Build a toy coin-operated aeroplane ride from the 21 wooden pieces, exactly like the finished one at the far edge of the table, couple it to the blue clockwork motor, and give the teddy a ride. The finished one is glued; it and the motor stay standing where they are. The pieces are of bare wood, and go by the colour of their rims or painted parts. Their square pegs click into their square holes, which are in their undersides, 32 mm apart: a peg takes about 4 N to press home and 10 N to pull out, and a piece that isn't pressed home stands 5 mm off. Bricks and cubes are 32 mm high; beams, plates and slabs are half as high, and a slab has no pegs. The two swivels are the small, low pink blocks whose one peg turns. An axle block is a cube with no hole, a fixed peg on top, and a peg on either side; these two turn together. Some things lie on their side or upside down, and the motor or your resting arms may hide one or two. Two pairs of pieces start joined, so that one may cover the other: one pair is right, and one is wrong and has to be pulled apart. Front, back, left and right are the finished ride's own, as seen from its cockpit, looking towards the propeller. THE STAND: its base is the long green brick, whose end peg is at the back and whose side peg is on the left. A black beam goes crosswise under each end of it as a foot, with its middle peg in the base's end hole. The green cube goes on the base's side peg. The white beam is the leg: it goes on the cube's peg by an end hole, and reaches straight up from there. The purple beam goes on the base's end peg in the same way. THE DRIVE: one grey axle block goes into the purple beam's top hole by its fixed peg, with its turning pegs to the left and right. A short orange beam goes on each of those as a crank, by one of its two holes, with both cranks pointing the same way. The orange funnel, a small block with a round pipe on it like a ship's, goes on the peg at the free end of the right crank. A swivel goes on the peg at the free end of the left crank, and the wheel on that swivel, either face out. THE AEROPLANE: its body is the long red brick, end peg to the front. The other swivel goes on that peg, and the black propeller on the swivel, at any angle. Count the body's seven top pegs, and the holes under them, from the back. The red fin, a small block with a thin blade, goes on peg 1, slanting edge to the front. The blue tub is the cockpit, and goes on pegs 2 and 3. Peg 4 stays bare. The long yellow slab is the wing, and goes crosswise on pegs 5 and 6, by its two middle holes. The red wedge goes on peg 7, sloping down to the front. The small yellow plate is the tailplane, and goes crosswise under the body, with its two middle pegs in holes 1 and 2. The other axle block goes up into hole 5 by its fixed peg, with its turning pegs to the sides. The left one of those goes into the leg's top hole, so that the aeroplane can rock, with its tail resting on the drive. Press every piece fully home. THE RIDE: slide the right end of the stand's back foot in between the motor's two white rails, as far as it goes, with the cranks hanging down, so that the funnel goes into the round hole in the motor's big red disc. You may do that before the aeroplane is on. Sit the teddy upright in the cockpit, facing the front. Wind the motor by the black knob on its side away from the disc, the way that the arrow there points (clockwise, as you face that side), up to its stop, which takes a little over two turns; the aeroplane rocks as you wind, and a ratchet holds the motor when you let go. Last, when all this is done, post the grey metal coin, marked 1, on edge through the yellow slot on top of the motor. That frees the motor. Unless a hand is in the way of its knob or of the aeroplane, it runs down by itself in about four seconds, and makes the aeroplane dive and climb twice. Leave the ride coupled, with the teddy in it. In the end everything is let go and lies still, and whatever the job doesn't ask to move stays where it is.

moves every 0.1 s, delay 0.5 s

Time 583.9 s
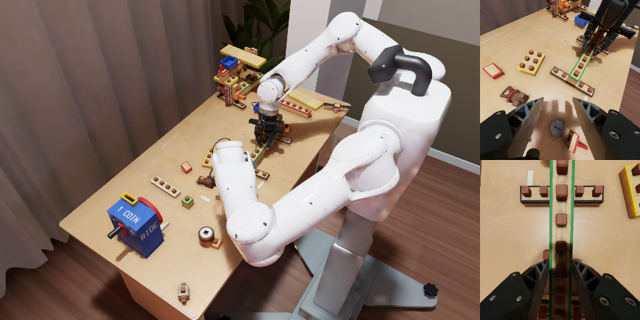C545 R521747519491598483413501549031e586632536 L493730473505580560600491504048e504658360

R502505500
R502507500
R502508500
R503509500
R500500500
R500500500
R500497500
R500497500
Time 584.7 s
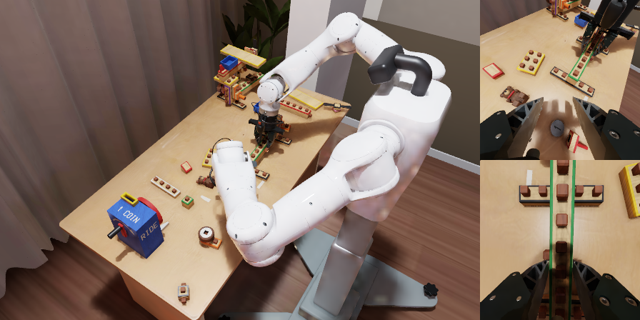C545 R521747519491598483413501549031e586632536 L493730473505580560600491504048e504658360

R500497500
hold
hold
R501496500
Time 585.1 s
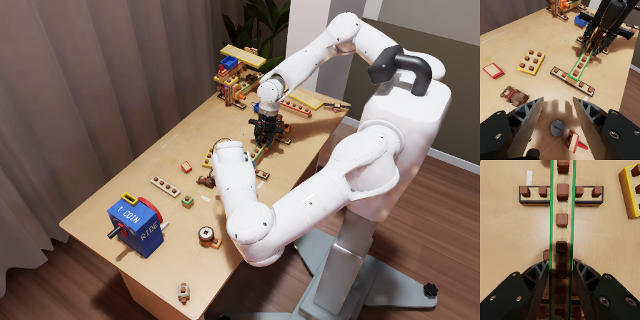C545 R520747519491598483413500549031e586632536 L493730473505580560600491504048e504658360

R502494500
R501492501
R501491500
R500494500
R500497500
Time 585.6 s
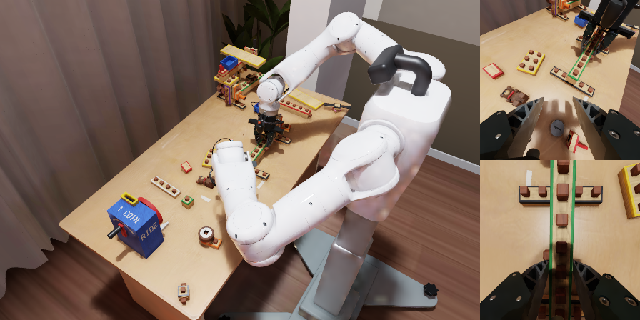C545 R520747519491598484413500549031e586632535 L493730473505580560600491504048e504658360

hold
hold
R501502501
R501505501500499500490
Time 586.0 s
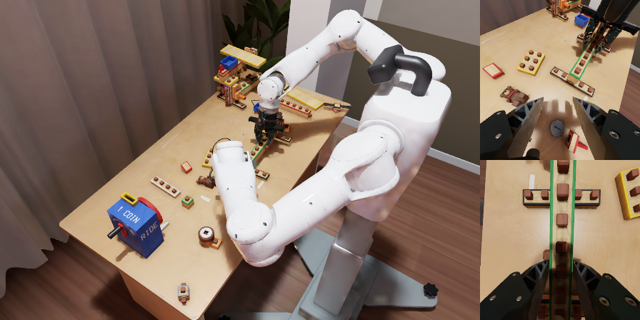C545 R521744519491598484413500549031e587630536 L493730473505580560600491504048e504658360

R501506501
R501506502
R500504501
hold
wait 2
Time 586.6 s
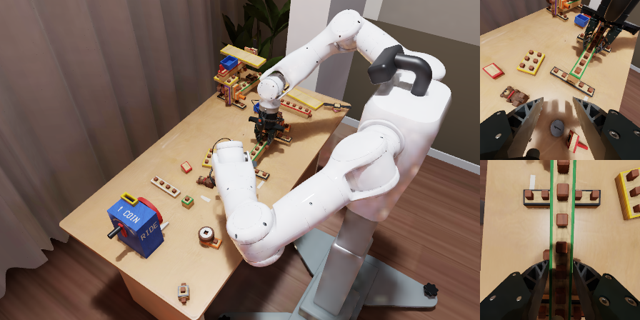C545 R521745519492598483412501548031e587630536 L493730473505580560600491504048e504658360

hold
hold
R500501500
R500503500
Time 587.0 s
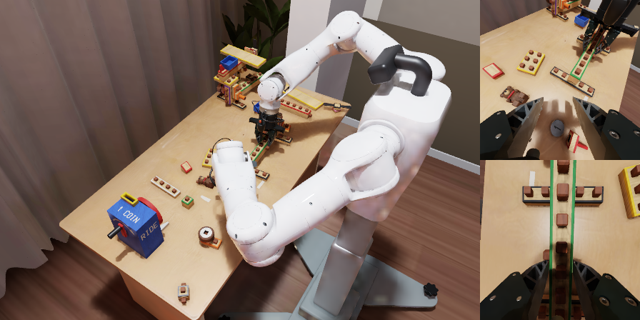C545 R521746520492598483412501548031e587631536 L493730473505580560600491504048e504658360

R500504500
R500504500
R500503500
hold
R500501500500500501517
R500501500500500501517
R501500499500500500515
hold
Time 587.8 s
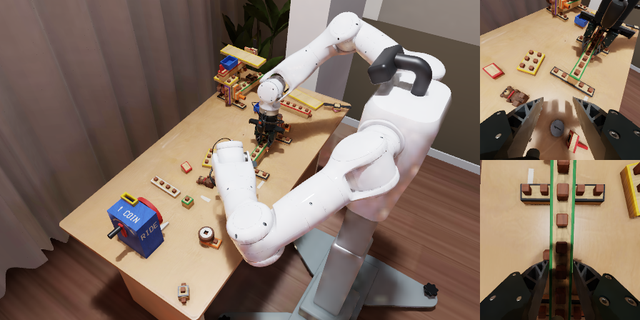C545 R521747520492598483412501548031e586632536 L493730473505580560600491504048e504658360

hold
hold
hold
hold
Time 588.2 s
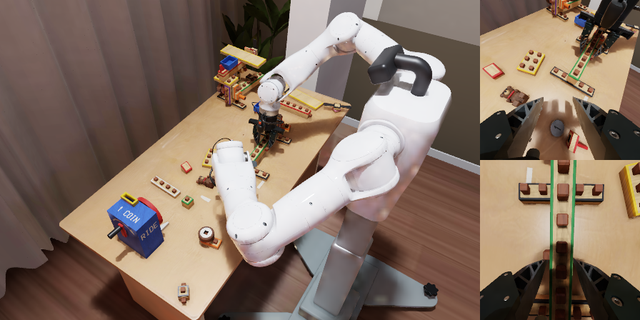C545 R521748520491598484412500548045e586632536 L493730473505580560600491504048e504658360

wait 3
R500494500
R500488500
R493483489499500501500
R487482477498500501500
R480487464497499502500
R477492459497499502500
R478500459496499502500
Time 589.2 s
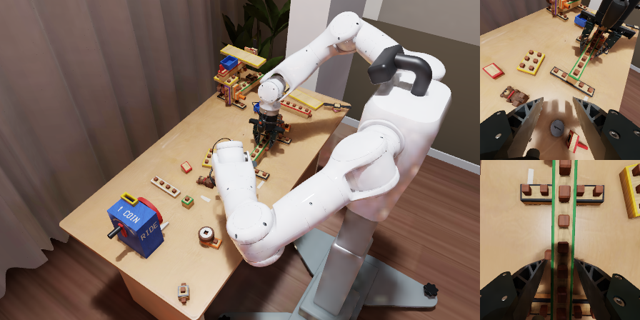C545 R521747520491598484412500548047e586632536 L493730473505580560600491504048e504658360

R479505460496500501500e484517490
R485508473e488517493
R491509481
R497508492
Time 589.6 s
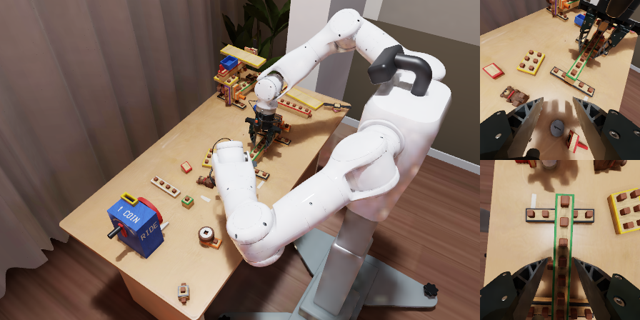C545 R515741511489598482413499549047e584630534 L493730473505580560600491504048e504658360

R499505496
R499502499499500501460
R499501499499500501460
R500500499500500500466
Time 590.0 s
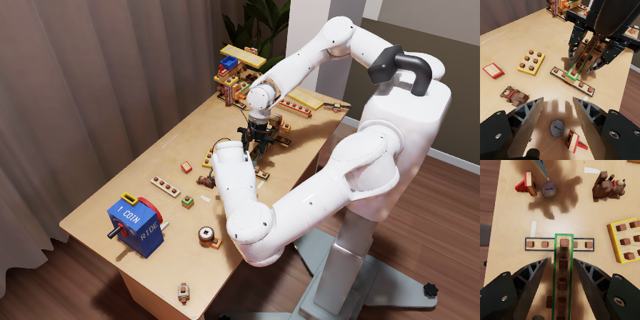C545 R508742498488597478413500549047e579634531 L493730473505580560600491504048e504658360

R500500499500500500470
R500500499500500500470
R500500500500500500470
hold
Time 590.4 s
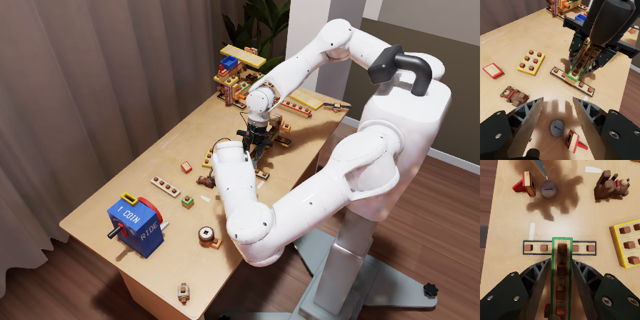C545 R508744497487597478413500549032e578636530 L493730473505580560600491504048e504658360

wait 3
R500499500
R500498500
R502498500
R503498501
R503498503
R503499503
R502499503
R501500502
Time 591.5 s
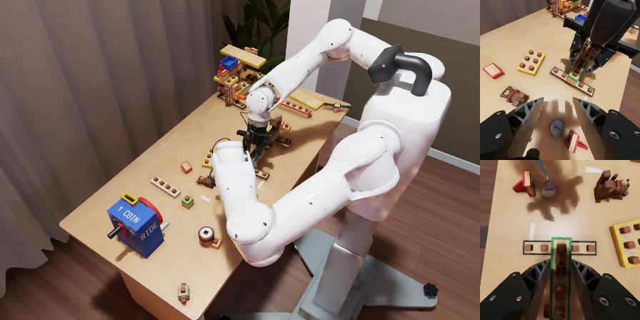C545 R508743497487597478413500549031e578636530 L493730473505580560600491504048e504658360

hold
hold
hold
hold
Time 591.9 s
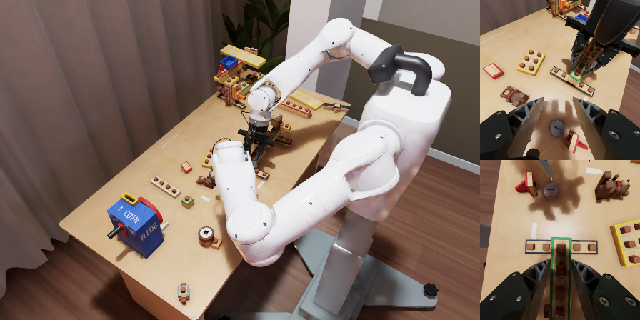C545 R509743497487597477413500548031e579635531 L493730473505580560600491504048e504658360

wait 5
R500500501
R499501502
R499501502
R500502501
R500502499
R500503499
R501503499
R501503499
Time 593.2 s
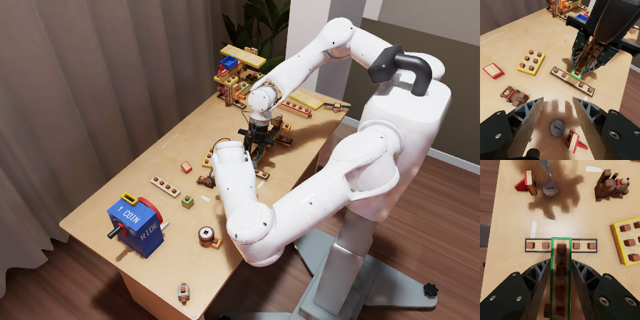C545 R509743498487597478413500549031e579635531 L493730473505580560600491504048e504658360

R500503499
R500503499
R500503499
R500503499
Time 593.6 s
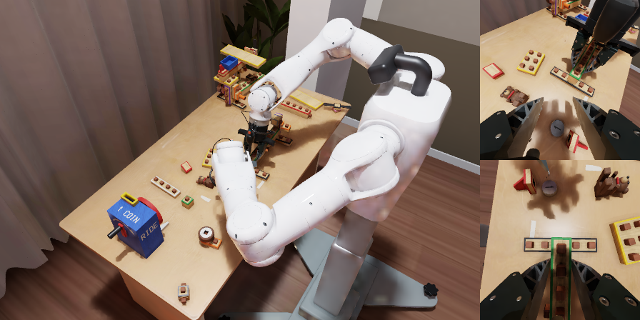C545 R509744498487597478413500549031e579635531 L493730473505580560600491504048e504658360

R501503499
R501503499
R500503499
R500503499
R501503499
R501503500
R501503499
R500503499
R500503499
R501503499
R501503499
R501500499
R501497499
R500498498
R499498498
R499500498
hold
R499501498
R500502498
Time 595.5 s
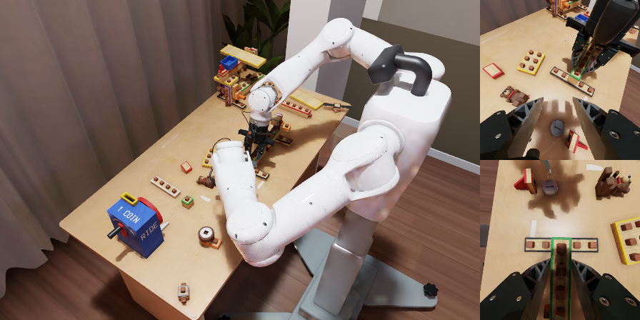C545 R509744498487597478413500549031e579635531 L493730473505580560600491504048e504658360

R500502498
R500502498
R500503498
R500503498
R500503498
R500503498
R500503498
R501503498
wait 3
R500501500
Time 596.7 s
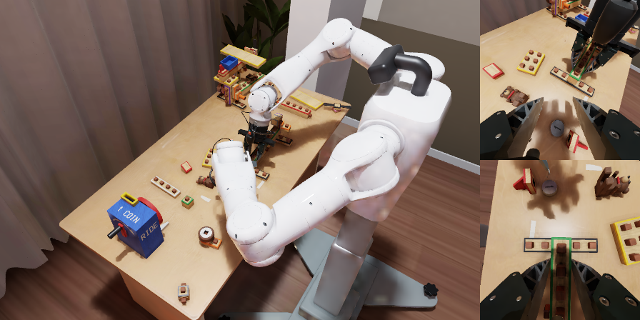C545 R509744498487597478413499549031e579636531 L493730473505580560600491504048e504658360

R500502500501500500490
R500504499502500500490
R500504500502500499490
R501504500
R501504500
R502504500
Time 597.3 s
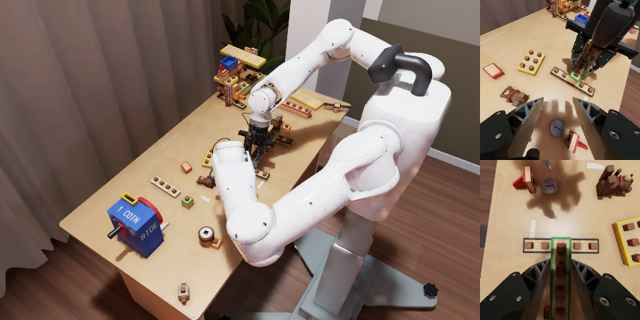C545 R509745498487597478413500549031e579636531 L493730473505580560600491504048e504658360

R503504500
R502503500
R502503500
R502503500
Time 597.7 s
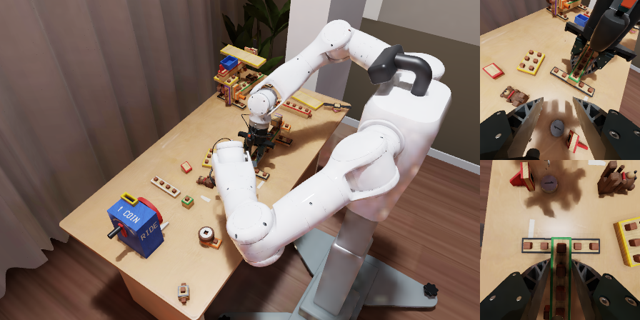C545 R509746498488597480413499549031e578636530 L493730473505580560600491504048e504658360

R502503500
R502503500
R502503500
R502503500
R502503500
R502503500
R502503500
R502503500
R502503500
R502503500
R501501500
R500499500500500501490
R500499500500500501519
R500499500500500500519
R500499500500500500516
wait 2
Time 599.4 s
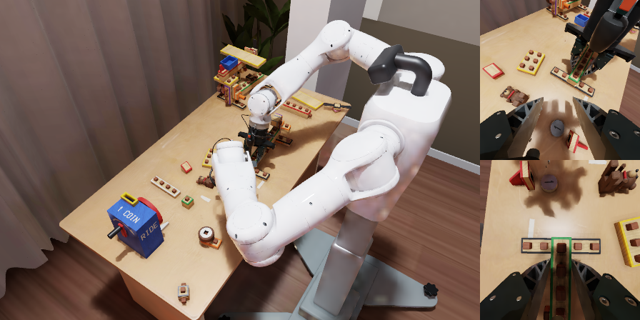C545 R509746498488597480413499549031e578637530 L493730473505580560600491504048e504658360

hold
hold
R501491502
R502481504
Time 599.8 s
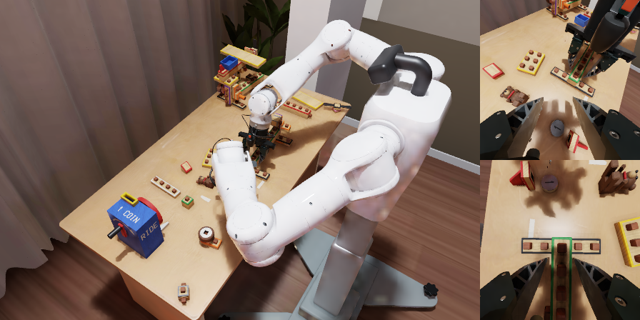C545 R509746497487597480413499549048e578636531 L493730473505580560600491504048e504658360

R507474514
R511472522
R517483537499500501500
R522494546
R523501544499501499500
R519501535e524504512
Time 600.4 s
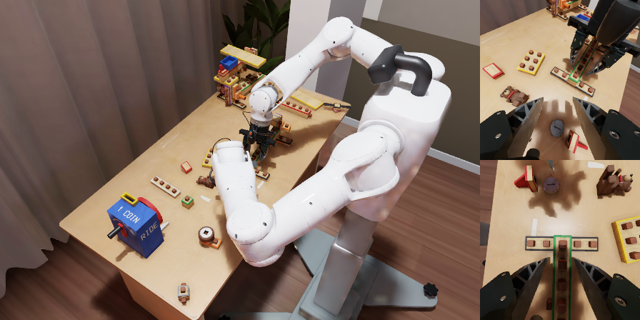C545 R511742499488597480413499549048e581634532 L493730473505580560600491504048e504658360

R513501527e519506509
R510501520498501501500
R505501510
R502500505
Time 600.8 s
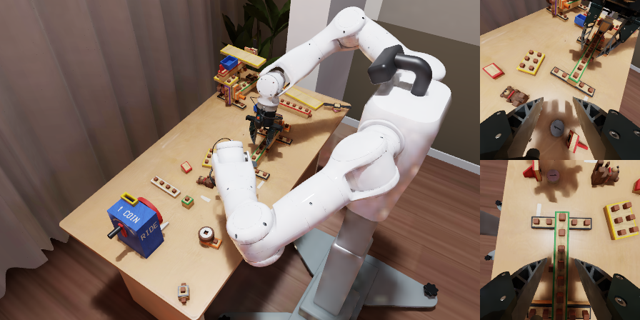C545 R518736512487597478412499548048e590629537 L493730473505580560600491504048e504658360

hold
hold
R499511498
R498521495
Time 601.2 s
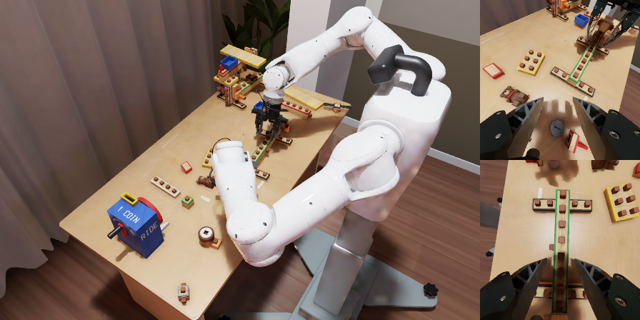C545 R523737522487596477412499548048e596630540 L493730473505580560600491504048e504658360

R498524494
R498521494
R498515496
R498512496
R498507498
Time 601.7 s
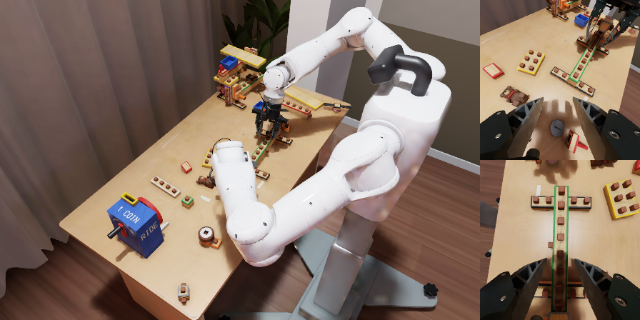C545 R523739522487596477412499548048e596631540 L493730473505580560600491504048e504658360

R498503498
R498500499500501500460
R498500499500501500460
R498500500500500501465
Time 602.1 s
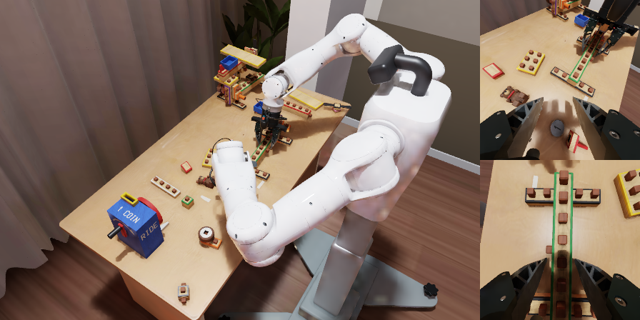C545 R522746521487596477412500548048e593635539 L493730473505580560600491504048e504658360

R499500499500500501470
R499500499500500500470
R499500500500500500470
hold
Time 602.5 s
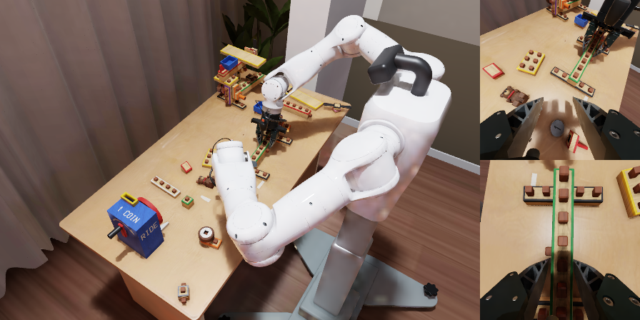C545 R522748520487597477413500548033e592636539 L493730473505580560600491504048e504658360

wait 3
R500489500
R500477500
R499466501500502501490
R497461502500506501490
R497467502500513501490
R496475502500519501490
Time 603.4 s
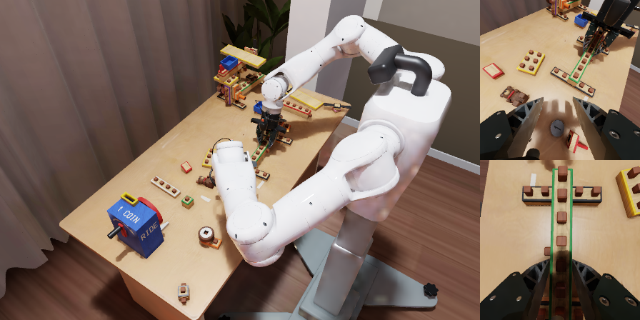C545 R522747520487597477413500548031e593636539 L493730473505580560600491504048e504658360

R494482505500522501490
R491484508499522501490e514507505
R488488510499522501490e509510504
R488493510499522501490
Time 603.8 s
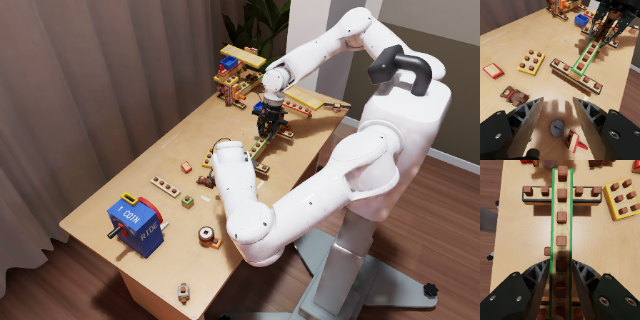C545 R522736520486597478416500554031e597631541 L493730473505580560600491504048e504658360

R488497511500522500490
R487498513500522500490
R487500512499522500490
R487502512499522500490e493506498
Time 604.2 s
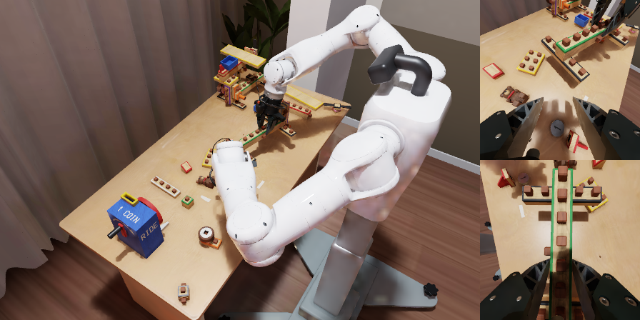C545 R519729523479596484437499578031e602631542 L493730473505580560600491504048e504658360

R488505511499522500490e491503497
R488507511501521500490
R491511508500521500490
R493515504499521501490
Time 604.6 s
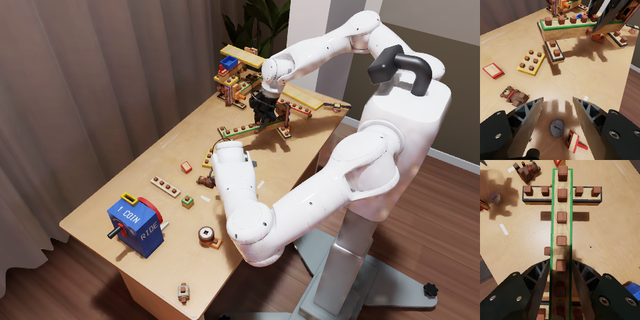C545 R515728527475596491461499592031e603635543 L493730473505580560600491504048e504658360

R496515502500520500490e491504496
R499514500500518500490e490501496
R499518500501511500490
R500523500500506500490
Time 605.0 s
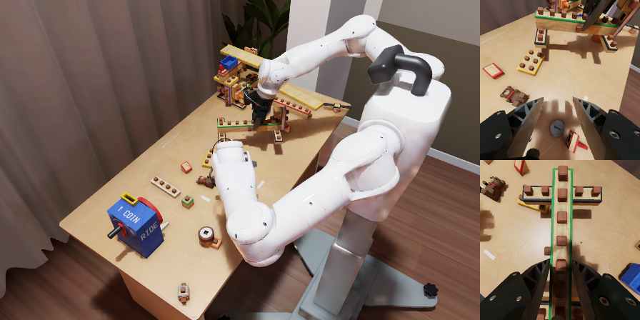C545 R509731533474596500497500600031e599638542 L493730473505580560600491504048e504658360

R501527499
R501525500
R500515500
R500508500
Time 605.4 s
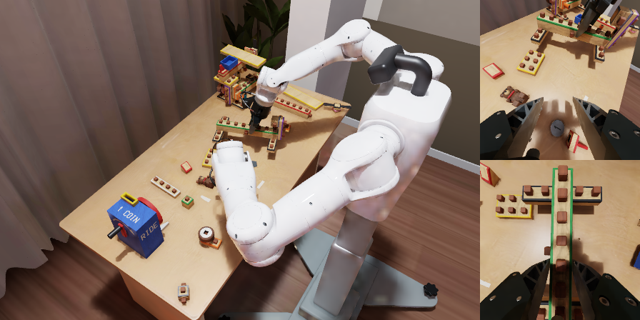C545 R508737533474596506525500597031e596642540 L493730473505580560600491504048e504658360

R499502500
R499501500
R500501500500500500519
R500500500500500500519
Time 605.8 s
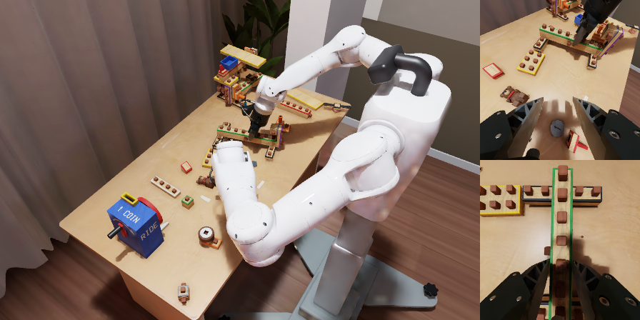C545 R508747533475596507528500596031e594646539 L493730473505580560600491504048e504658360

R500500500500500500516
hold
hold
hold
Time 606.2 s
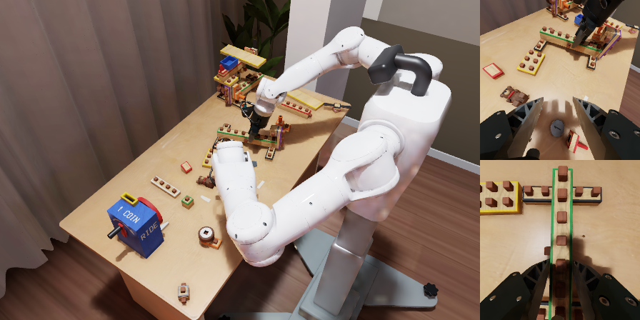C545 R508748533475596507528500596032e593647539 L493730473505580560600491504048e504658360

hold
hold
hold
hold
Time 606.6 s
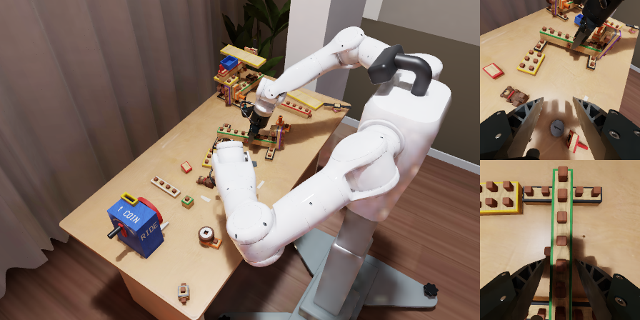C545 R508748533474596507528500596048e593647539 L493730473505580560600491504048e504658360

hold
L485503500502494502500
L469506501504489504500
L453511499506483505500
L444513500508479506500
L441515499508478506500
L442516499508478506500
L441516500508478506500
L441516500508478506500
L442515500508478506500e506528523
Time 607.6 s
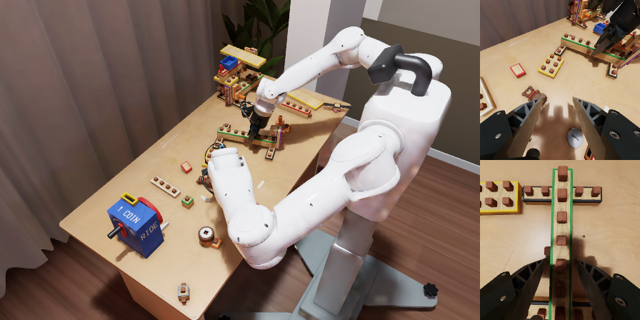C545 R508748533475596507528500596048e593647539 L478732474488575565598497522048e505661360

L444515500508479505500e507530527
L455514500507483504500
L462511499505486504500
L472508500503489503500
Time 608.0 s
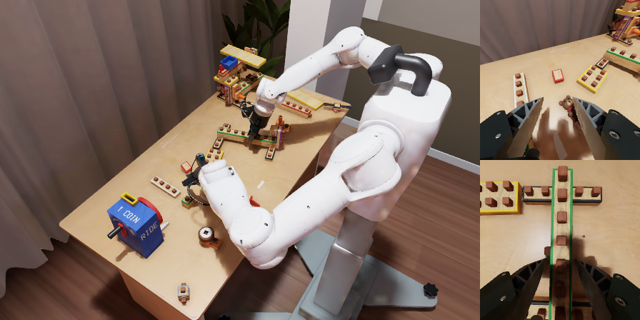C545 R508748533475596507528500596048e593647539 L453737474460564565586501551048e507667364

L478506501503491502500
L487501502502495501500
L495500500
hold
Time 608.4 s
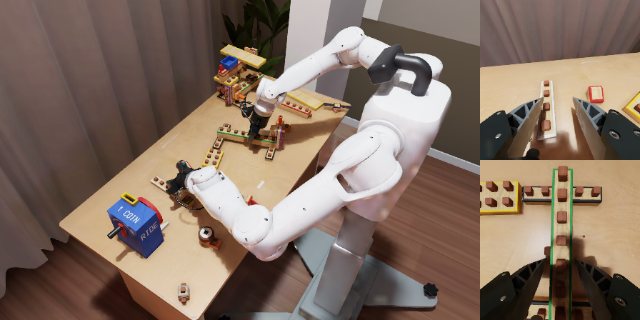C545 R508748533475596507528500596048e593647539 L432742474438553558569501573048e508677373

hold
hold
L492508506
L484516511500500501500
